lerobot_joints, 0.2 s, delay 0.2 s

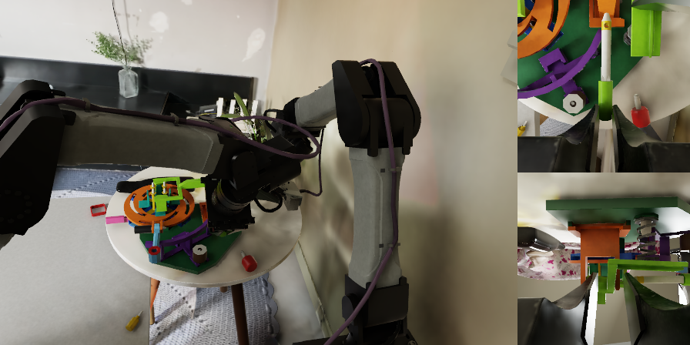R joints 4 117 79 -51 -39 92, 364 -149 74, -3 63 -78, -100 -4 1, 27. L joints -69 129 110 -56 -37 -66, 243 -113 87, 64 2 -77, 3 -100 0, 13. Camera -269 -20 560, 80 -24 -55, -21 -97 11
{"right_j1.pos": 4.0, "right_j2.pos": 116.9, "right_j3.pos": 78.8, "right_j4.pos": -50.7, "right_j5.pos": -38.9, "right_j6.pos": 92.4, "right_grip.pos": 31, "left_j1.pos": -69.3, "left_j2.pos": 128.5, "left_j3.pos": 109.8, "left_j4.pos": -56.3, "left_j5.pos": -37.5, "left_j6.pos": -66.0, "left_grip.pos": 16}

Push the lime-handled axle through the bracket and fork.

{"right_j1.pos": 4.5, "right_j2.pos": 116.9, "right_j3.pos": 78.7, "right_j4.pos": -50.4, "right_j5.pos": -39.4, "right_j6.pos": 92.5, "right_grip.pos": 32, "left_j1.pos": -69.3, "left_j2.pos": 128.5, "left_j3.pos": 109.8, "left_j4.pos": -56.3, "left_j5.pos": -37.5, "left_j6.pos": -66.0, "left_grip.pos": 0}
